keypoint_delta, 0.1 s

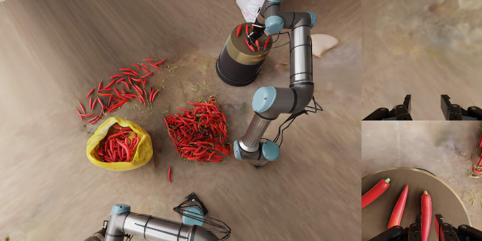R 450 949 828, 0 100 0, -88 0 -47, 24. L -374 1111 -263, 0 100 0, -4 0 -100, 49. Camera 1328, 0 95 31, 100 0 0

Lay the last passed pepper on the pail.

R501481501506500503493500496 L500500500500500495500500504
